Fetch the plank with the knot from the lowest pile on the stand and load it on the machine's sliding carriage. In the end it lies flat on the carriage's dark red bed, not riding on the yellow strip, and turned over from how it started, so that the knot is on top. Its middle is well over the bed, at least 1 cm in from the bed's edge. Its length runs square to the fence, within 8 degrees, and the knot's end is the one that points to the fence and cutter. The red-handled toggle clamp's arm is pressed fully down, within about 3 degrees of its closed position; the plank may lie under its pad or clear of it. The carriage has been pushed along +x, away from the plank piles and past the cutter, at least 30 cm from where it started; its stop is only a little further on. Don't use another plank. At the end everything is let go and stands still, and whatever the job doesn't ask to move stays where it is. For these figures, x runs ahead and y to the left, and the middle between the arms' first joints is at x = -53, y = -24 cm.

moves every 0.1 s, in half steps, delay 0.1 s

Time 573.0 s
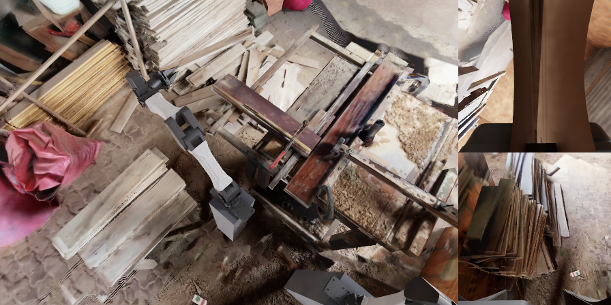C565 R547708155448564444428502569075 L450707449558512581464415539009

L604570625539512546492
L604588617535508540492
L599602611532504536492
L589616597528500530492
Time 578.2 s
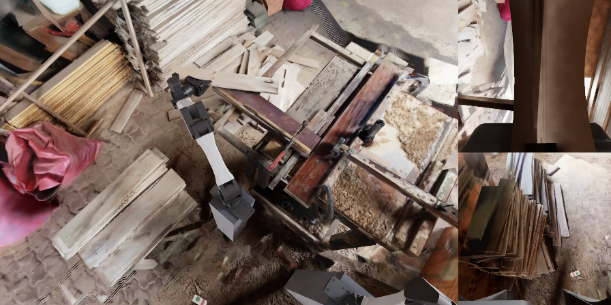C565 R547708155448564444428502569075 L478754465566515573508401514009

L507472448512522496492
L507482454508522496492
L507492456504520494492
L507502458500520492492
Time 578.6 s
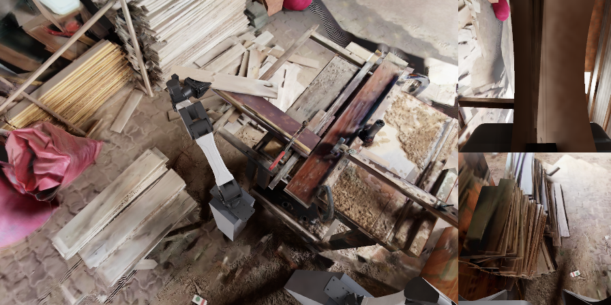C565 R547708155448564444428502569075 L478753462567513573511401507009

L507506458498518490492
L507510458498518490492
L507510458498518490492
L507510460496520490492
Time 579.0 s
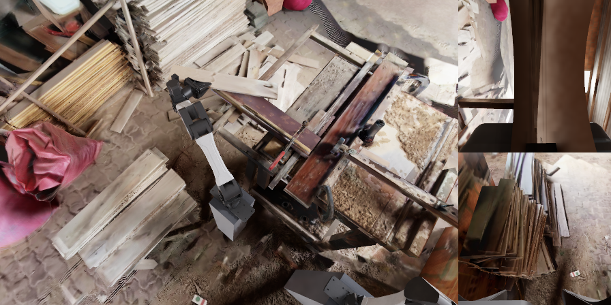C565 R547708155448564444428502569075 L478753462568512573511401506009

L507510460496520490492
L507510460496520490492
L507510460496520490492
L507510460496520490492
L508510462496518492492
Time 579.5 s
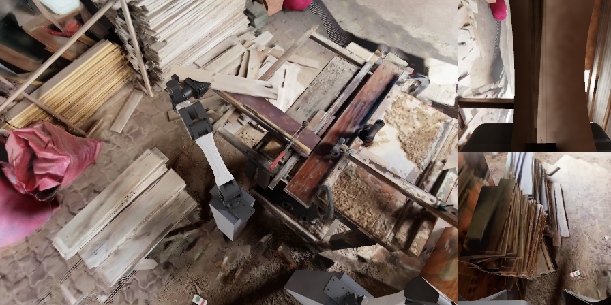C565 R547708155448564444428502569075 L478753461568512572511401505009

L510510468496516492492
L510504472498514494492
L512504474498514494492
L514504476498514494492
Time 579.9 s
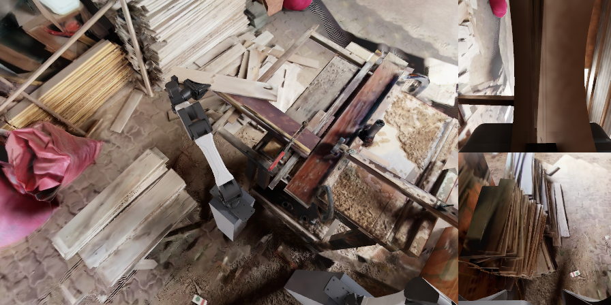C565 R547708155448564444428502569075 L477754460569511571510401506009

L514504478498514494492
L514502482498512496492
L514502490496508496492
L508502498
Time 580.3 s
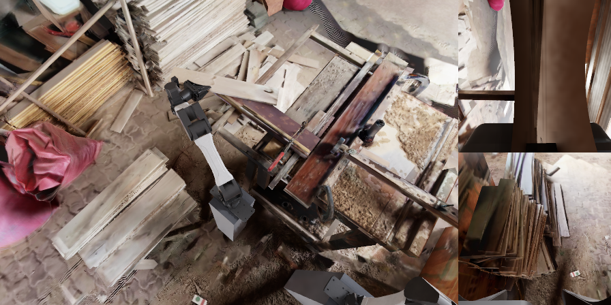C565 R547708155448564444428502569075 L478754457573510568509400505009

hold
hold
L504502502496498498540
L504502502496498498540
L502502504496498498537
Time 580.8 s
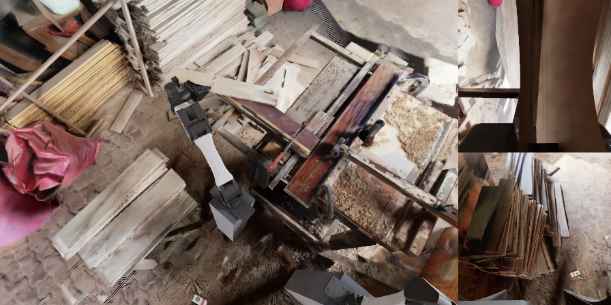C565 R547708155448564444428502569075 L478755455575509565507400506024

L494496518500492504515
L490490522504490506500
L490486524506490508500
L490486522508490508500
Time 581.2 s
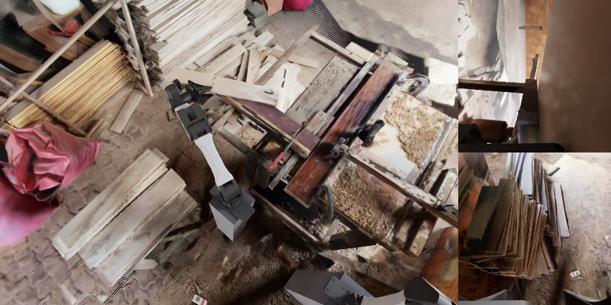C565 R547708155448564444428502569075 L479756454576510564505401510050

L492486518508492508500
L494486512508496506500
L494484506506494504500
L492484504506490504500
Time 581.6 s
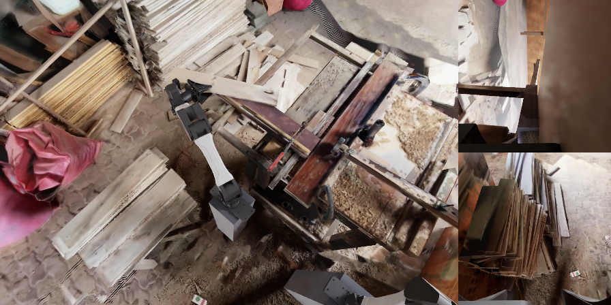C565 R547708155448564444428502569075 L479756456574511567507401509050

L488482502506478502500
L482480498504468500500
L474470504506456502500
L464456516510446504500
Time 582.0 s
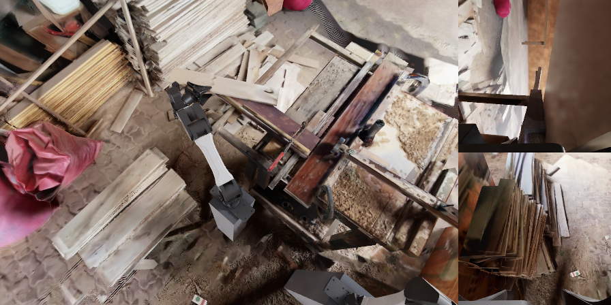C565 R547708155448564444428502569075 L478759456566512574507401510050

L462460526510440506500
L462468530512438504500
L468470528512444504500
L478468526512450504500
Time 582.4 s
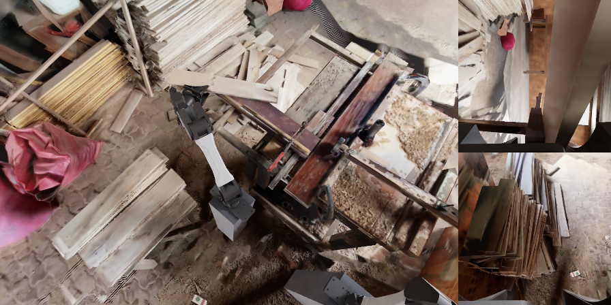C565 R547708155448564444428502569075 L474759459543512589507401510050

L486470520508462502500
L488470514508472502500
L488470506506482502500
L490470500504490500500
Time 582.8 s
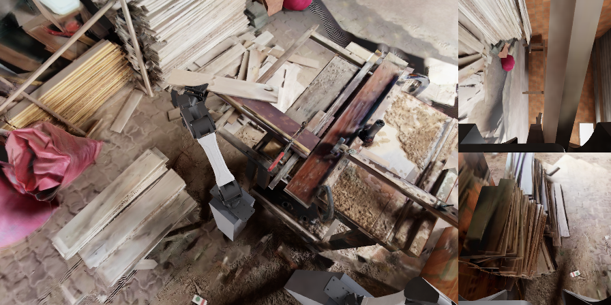C565 R547708155448564444428502569075 L473759462527510596507401509050

L492472496504494500500
L496472494
L498472494
L500474494
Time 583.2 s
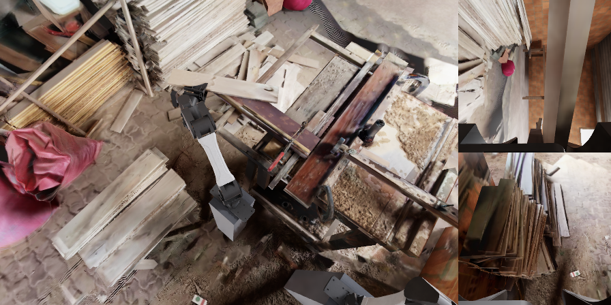C565 R547708155448564444428502569075 L472758462524510597507401509050

L498478498
L500490498
hold
L500508498
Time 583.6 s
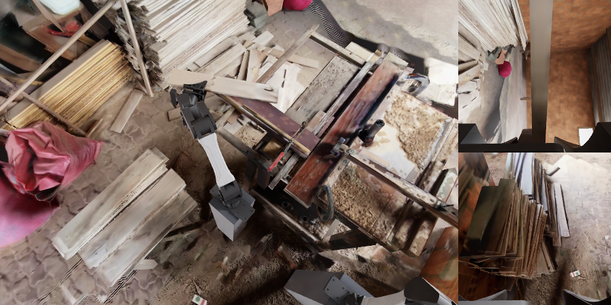C565 R547708155448564444428502569075 L472754462523508597508400506050

L500508498
L502508498
L502508500
L502508500
L500506500
L500506500
L500506500
L500506500
L500506500
L500506500
L500506500
L500506500
L500506500
L500504500
L500504500
L498502500500494500487
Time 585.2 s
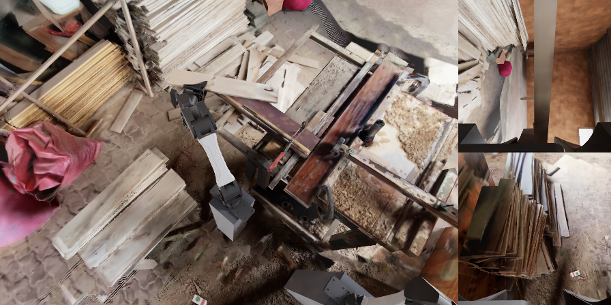C565 R547708155448564444428502569075 L472755462523508597507400507050

L498502500500488500487
L498500498500484500484
L500490500502484502492
L502482504506490504469
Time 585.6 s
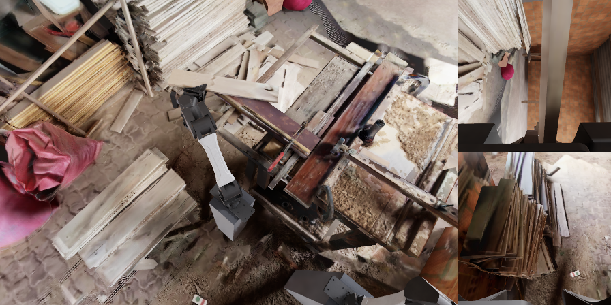C565 R547708155448564444428502569075 L471755462519509598506401508024

L500500502500492500484
L500500500500496500488
L500504500498496500491
L500502500498496500491
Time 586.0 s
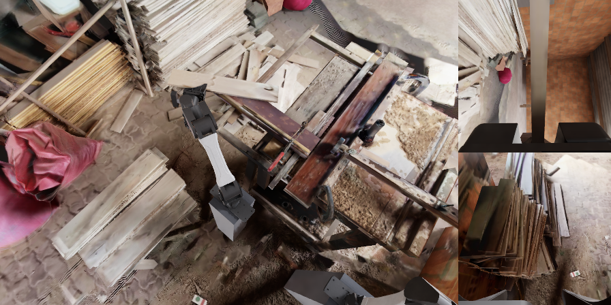C565 R547708155448564444428502569075 L471754462517507598507400506010

L500502500498496500491
L502496502
L500490502
L500472504
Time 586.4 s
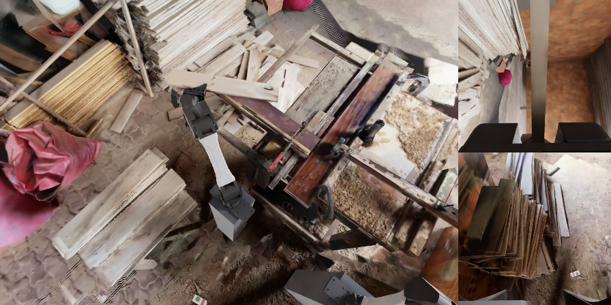C565 R547708155448564444428502569075 L471754462515508599507400507010

L500452506
L504434522500510500491
L508416538502516502491
L517414560506530502491
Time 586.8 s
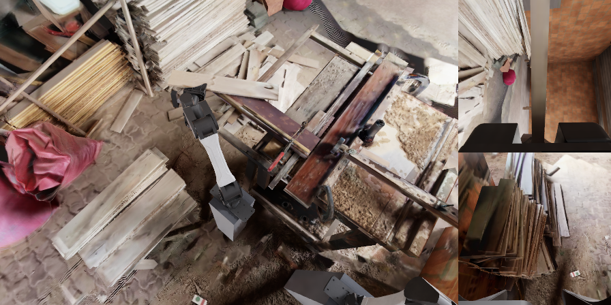C565 R547708155448564444428502569075 L471754463515513598506401512010

L525414574508538502491
L537424572510548500491
L547460559506552496491
L554498537496554492491
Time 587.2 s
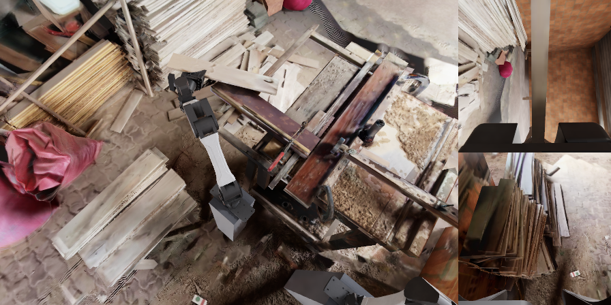C565 R547708155448564444428502569075 L472741475527510596511401507010

L558516525492556490491
L556516511492552490491
L552500503496550492491
L546494493500544492491
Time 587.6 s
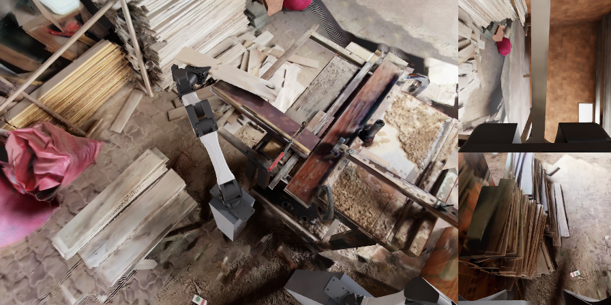C565 R547708155448564444428502569075 L478746482546513588510401510010

L538490490504540494491
L530498488504530494491
L522508486504524494491
L518514486502520494491
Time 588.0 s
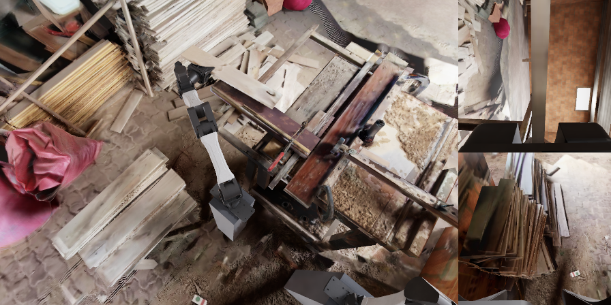C565 R547708155448564444428502569075 L482748482558513581509401509010

L514514488504516496491
L512508490506514496491
L512502490508514498491
L512500492510514498491
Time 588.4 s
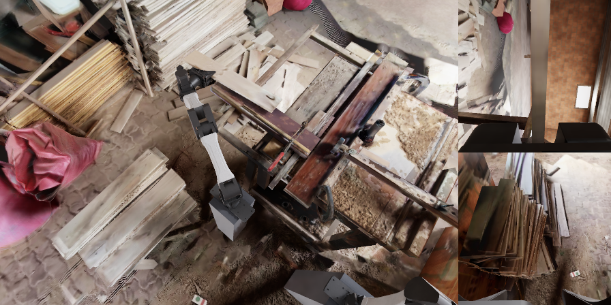C565 R547708155448564444428502569075 L483755481560515579508401513010

L510500492512512498491
L510502492512512498491
L510506490510512498491
L510506490508512498491
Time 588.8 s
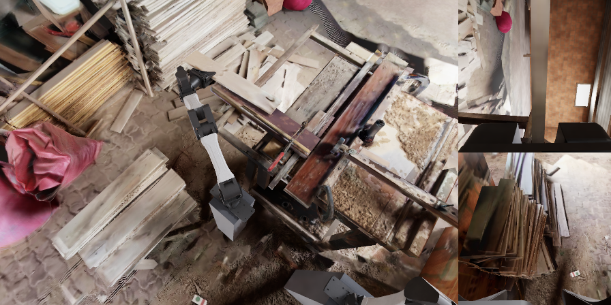C565 R547708155448564444428502569075 L483756481560513579509401510010

L510506490504510498491
L510506490504510496491
L510506490504510496491
L510506490504510496491
L510506490502510496491
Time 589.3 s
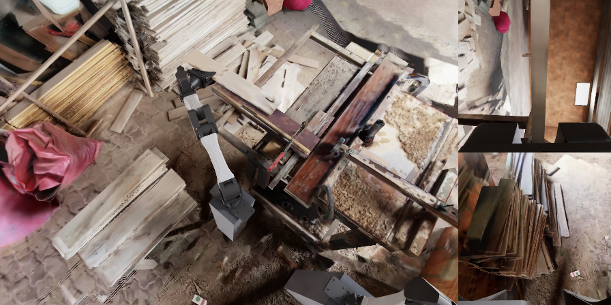C565 R547708155448564444428502569075 L483756481561512579509401508010

L510504492502510496491
L510504492500508498491
L508504492500508498491
L508504492498506498491
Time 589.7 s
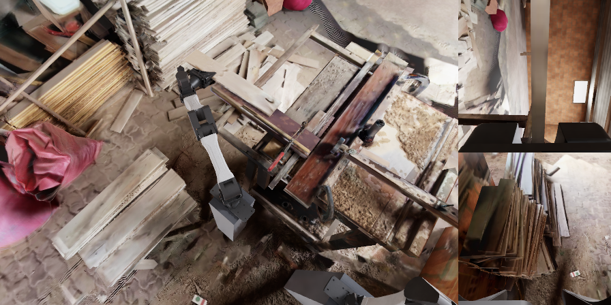C565 R547708155448564444428502569075 L484756481562510578508401507010

L506504494
L504504496
L502504498
hold
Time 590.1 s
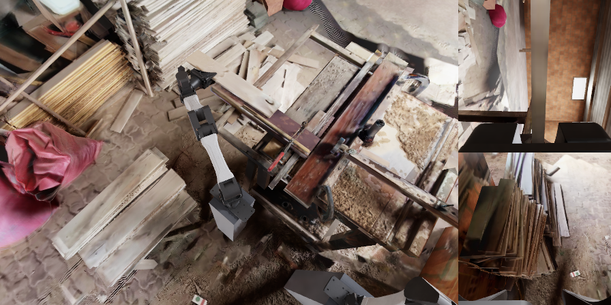C565 R547708155448564444428502569075 L485756480564510576508400506010

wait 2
L500504500498498500540
L500504500498500500540
L500504502498498500540
L494502506500496502538
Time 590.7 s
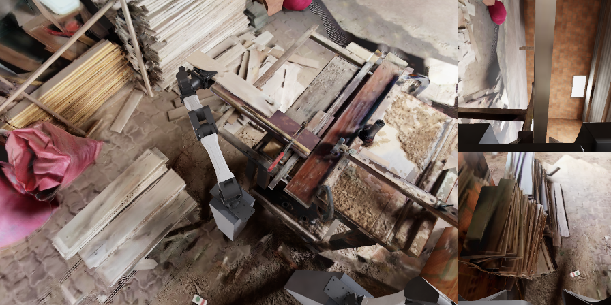C565 R547708155448564444428502569075 L486756479566510574507401507045

L490500508502494502520
L488500508502494502511
L488498508502494502500
L490498506504494502500
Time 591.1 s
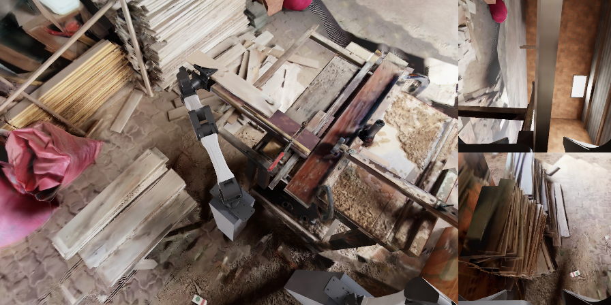C565 R547708155448564444428502569075 L486756480566510574507401508075

L492498504
L486496500
L480496494
L458492481
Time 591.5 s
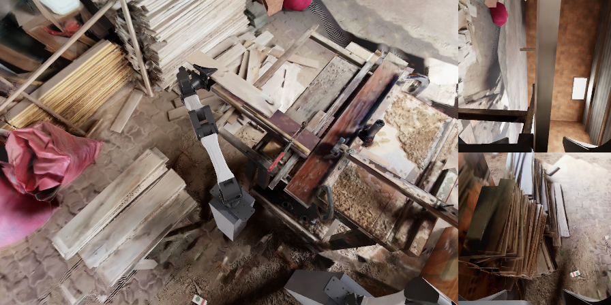C565 R547708155448564444428502569075 L485756480565511575507401508074

L434488469
L407480441
L395472417
L421462387512504516500
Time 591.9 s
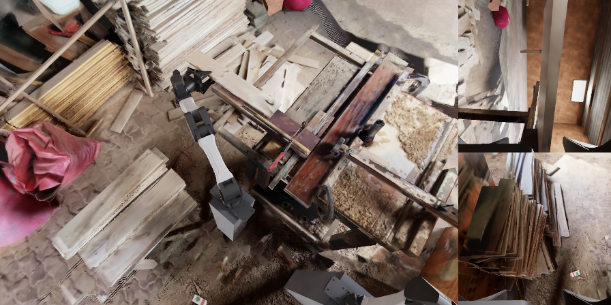C565 R547708155448564444428502569075 L476760475563512577505401511074

L452434373528508532500
L502416382555512559500
L533414402575516583500
L557432419583518597500
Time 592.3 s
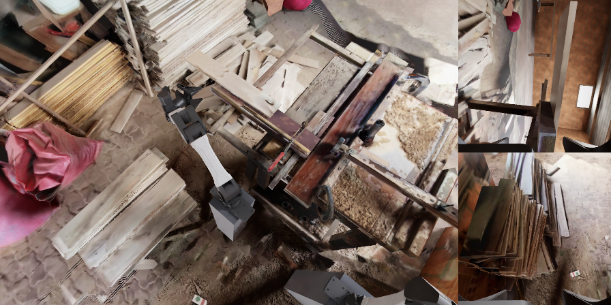C565 R547708155448564444428502569075 L466762454560517578512402512074

L563456425583516603500
L565478433581512603500
L565488441581508603500
L563488455581506603500
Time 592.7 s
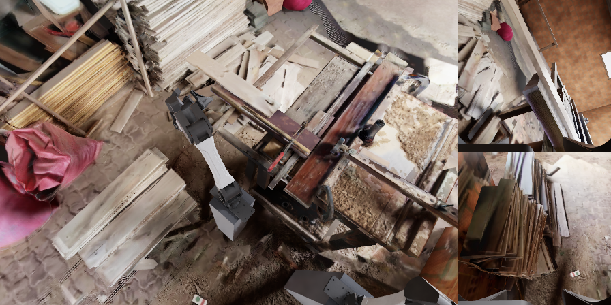C565 R547708155448564444428502569075 L478761439559519579551416481074

L562482465581504603500
L554472485577504593500
L548466501571502583500
L538460516557504559500
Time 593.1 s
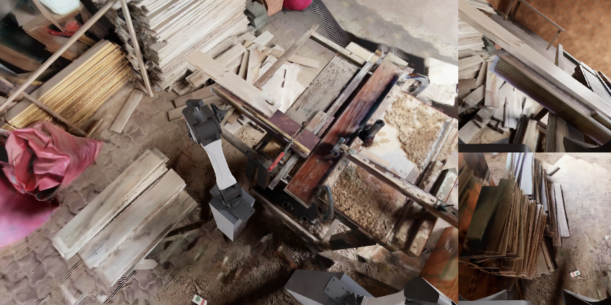C565 R547708155448564444428502569075 L489766430553521582580454461075

L544454515543508541500
L540462511526508526500
L514464508520502516500
L500468504514500510500
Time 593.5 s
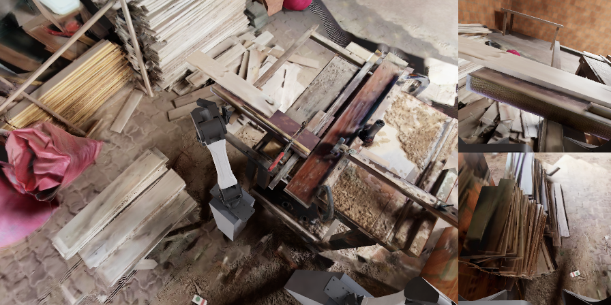C565 R547708155448564444428502569075 L495765431552517584585476453074

L498468504512500508500
L500468504512502508500
L500468502512502506500
L500470502510502506500
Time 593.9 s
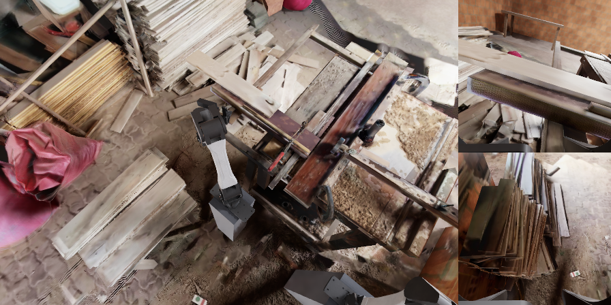C565 R547708155448564444428502569075 L495764432551517584585478453074

L500474504508502504500
L502484502
L502496500
L504504498
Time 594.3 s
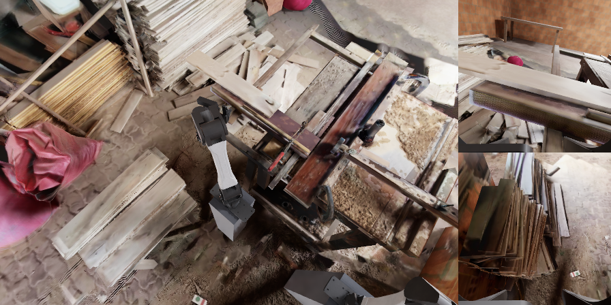C565 R547708155448564444428502569075 L494760432551514585586483452074

L504504498
L504504498
L504504498
L502504498
L502504498
L502504498
L502504498
L502504498
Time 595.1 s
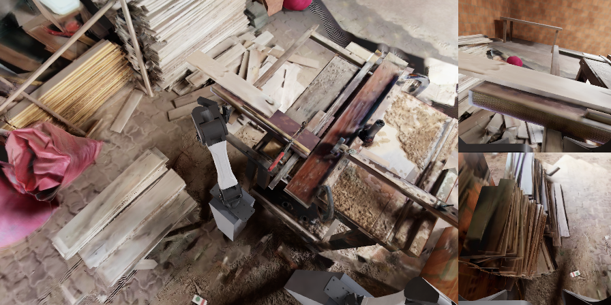C565 R547708155448564444428502569075 L494760432551514585585483451074

L502504498
L500504498
L500504498
L500504500
L500504498
L500504500
L502504504
L506504510500498498500
L510502522
L514502532504496498500
L515502540504494498500
L513502544504494498500
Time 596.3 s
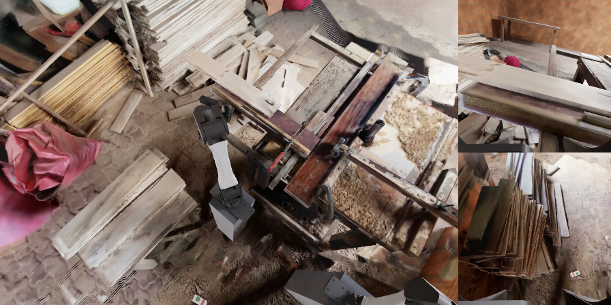C565 R547708155448564444428502569075 L498760434553514584585482450074

L515498546504494500500
L517496550506494500500
L527496560504494500500
L541496573504492500500
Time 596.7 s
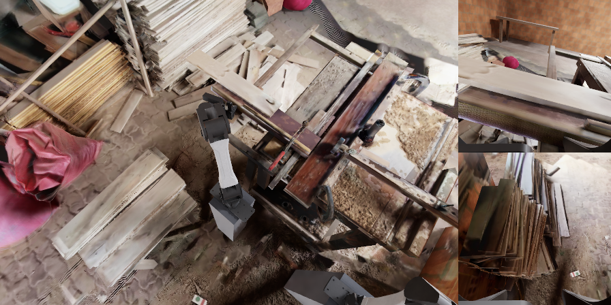C565 R547708155448564444428502569075 L502761438554514583584482449074

L553496587504492500500
L561494597504490500500
L563496599502490500500
L563496601502490498500
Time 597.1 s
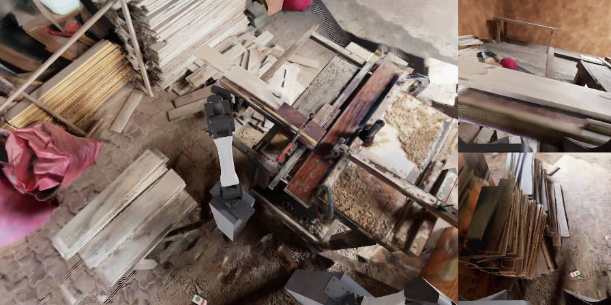C565 R547708155448564444428502569075 L511761449555513583583483447074

L563496599500490498500
L563496599500488498500
L563496599500488498500
L563494599502488498500
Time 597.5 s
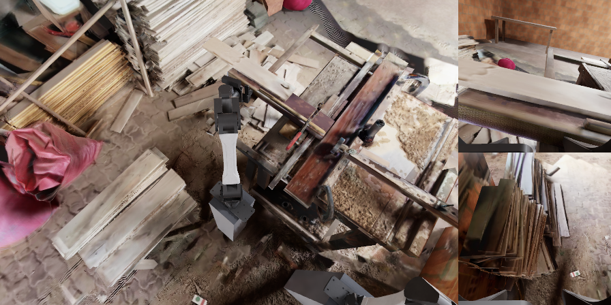C565 R547708155448564444428502569075 L523761462555514582583483447074

L563496599502488498500
L561496597502488498500
L559496597502488498500
L559496595502488498500
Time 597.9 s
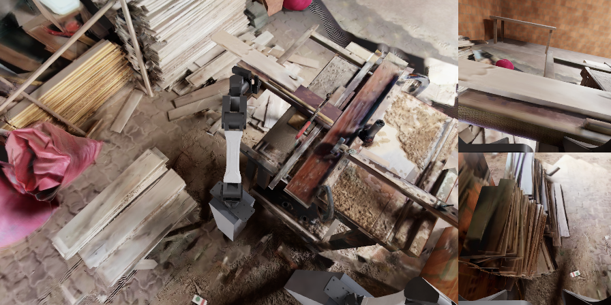C565 R547708155448564444428502569075 L535761475556514582583483447074

L553496589500486498500
L547496583500486498500
L539496574500486498500
L531498566502488498500
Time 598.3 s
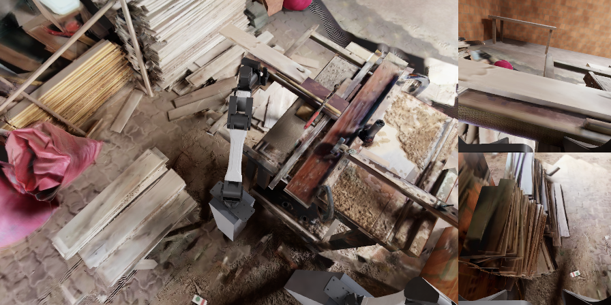C565 R547708155448564444428502569075 L546761488556514582583483447074

L521498554502488498500
L515498546502488498500
L506498536500488498500
L500496530502488498500
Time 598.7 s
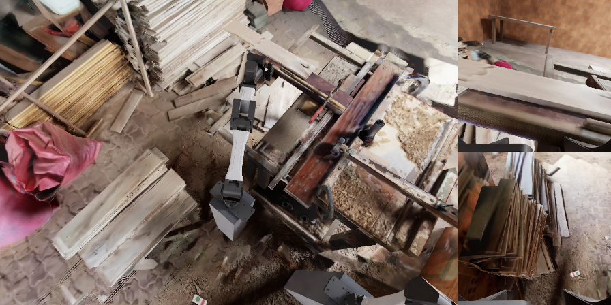C565 R547708155448564444428502569075 L552761494556514582583483447074

L492498524502488498500
L490498520504488498500
L488496518504488498500
L488496518506488498500
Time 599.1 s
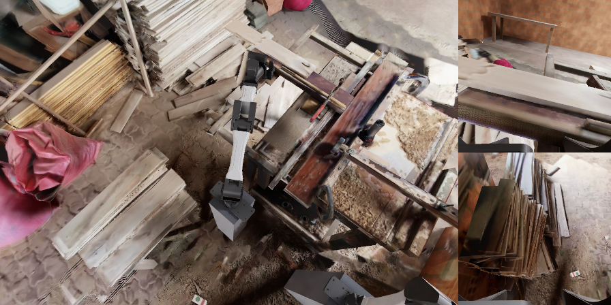C565 R547708155448564444428502569075 L553761495555516582583483447074

L488496518506488498500
L488496518506488498500
L488496516506490498500
L486496514506490500500
